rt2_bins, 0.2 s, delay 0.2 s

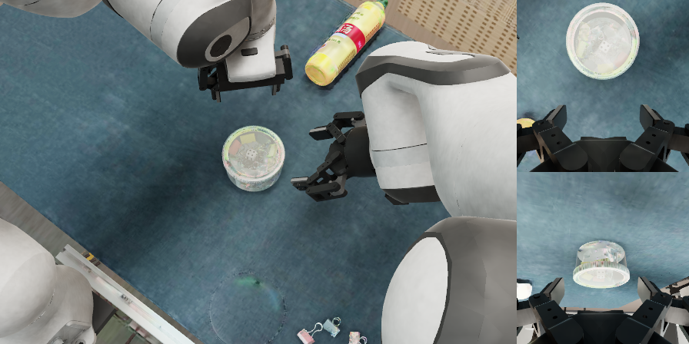R 416 45 99, -18 68 -71, -97 -25 0, 85. L 451 189 119, 0 0 -100, -69 72 0, 85. Camera 55 -116 902, 34 24 -91, 58 -82 0

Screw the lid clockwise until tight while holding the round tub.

0 128 128 128 128 128 128 1 128 128 128 128 128 128 1
